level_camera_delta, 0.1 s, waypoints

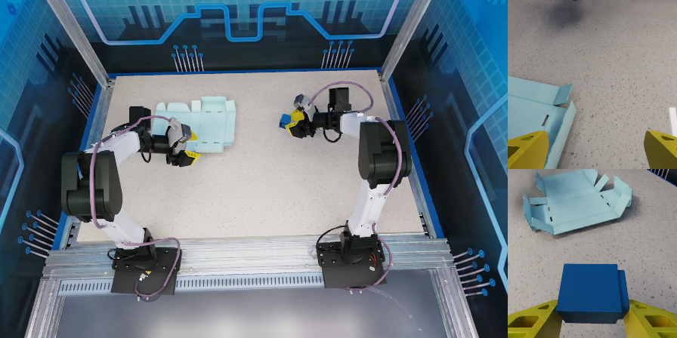R 124 848 627, -85 44 28, 34 5 94, 40. L -189 827 515, 86 47 21, 23 1 -97, 64. Camera 958, 0 88 47, 100 0 0

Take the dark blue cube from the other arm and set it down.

R540520530502518497460 L501493492499501496501
